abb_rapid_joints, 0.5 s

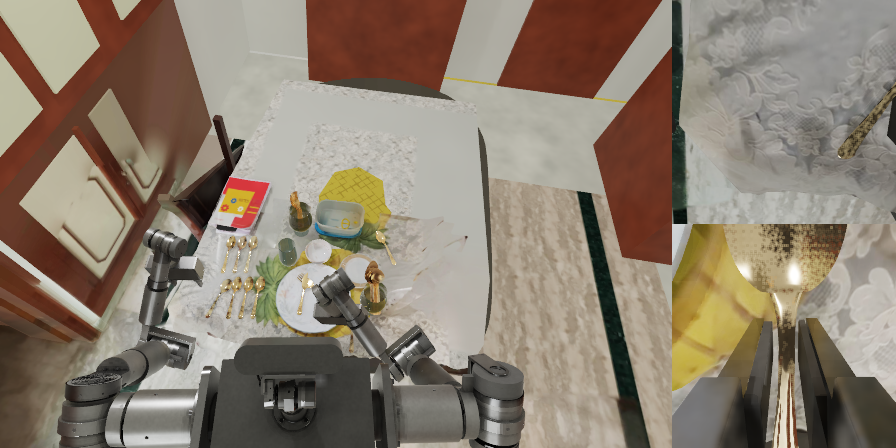R joints 131 -104 -124 -87 -9 138 37, 326 -146 52, 4 -35 -94, -16 -93 34, 9. L joints -116 -88 106 -110 -13 133 -20, 458 404 98, 1 -2 -100, -5 -100 2, 80. Camera -110 -49 1316, 55 -4 -83, -2 -100 3
T_ROB_R: MoveAbsJ [130.9,-104.4,-124.4,-87.1,-8.6,138.2,37.1], vmax, fine, tool0;
T_ROB_R: g_MoveTo 9.1;
T_ROB_L: MoveAbsJ [-115.8,-88.2,105.8,-110.2,-13.2,132.8,-20.2], vmax, fine, tool0;
T_ROB_L: g_MoveTo 80.0;

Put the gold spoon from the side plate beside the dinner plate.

T_ROB_R: MoveAbsJ [130.2,-102.6,-123.8,-83.1,-7.4,131.6,36.4], vmax, fine, tool0;
T_ROB_R: g_MoveTo 0.0;
T_ROB_L: MoveAbsJ [-115.4,-88.0,105.6,-110.5,-13.3,132.7,-20.0], vmax, fine, tool0;
